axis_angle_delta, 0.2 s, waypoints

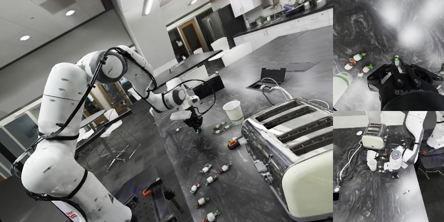R 536 317 16, -1 -3 -100, -53 85 -2, 21. Camera 309 -533 512, 13 94 -31, 84 -27 -47

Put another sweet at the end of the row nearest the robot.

position: 0.3 0.4 -0.1; rotation: 0.85 -0.43 0.32 1.6; gripper: 0.0
